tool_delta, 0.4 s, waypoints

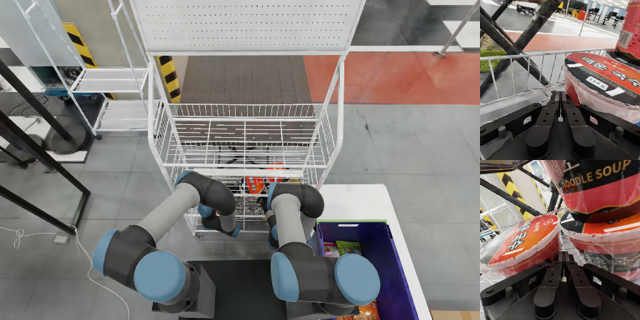R 123 1373 661, -22 32 92, 94 34 11, 1. L -15 1373 710, 63 37 68, 77 -22 -60, 1. Camera 1817, -1 84 54, 100 1 0

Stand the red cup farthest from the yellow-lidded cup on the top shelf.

R500495502500500500499 L496505499500500500499
